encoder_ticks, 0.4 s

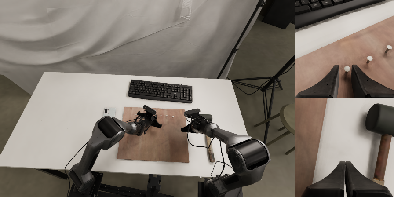R joints 30 93 -40 -34 32 39, 298 -245 74, 34 -17 -92, 16 -96 23, 0. L joints -37 124 -57 -18 -27 7, 390 -12 23, 69 -41 -60, -52 -86 -1, 16. Camera -104 15 946, 56 2 -83, 5 -100 1
2389,3108,1589,1662,2412,2488,0,1621,3464,1403,1844,1736,2129,16

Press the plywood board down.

2424,3071,1665,1841,2238,2272,0,1621,3464,1403,1844,1736,2129,16
